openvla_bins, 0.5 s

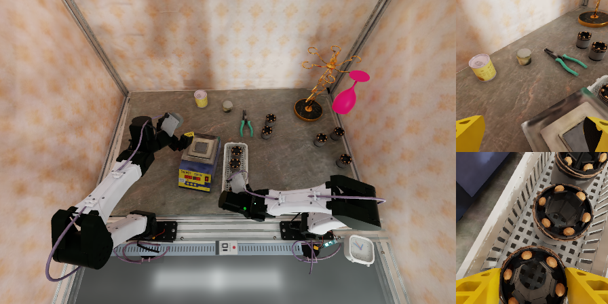R 30 160 825, -24 -14 96, 93 -33 18, 48. L -172 -93 780, 57 -46 68, 76 62 -21, 78. Camera 852, 0 -49 -87

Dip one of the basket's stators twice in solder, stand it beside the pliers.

125 111 86 135 80 118 10 151 128 125 119 136 159 212
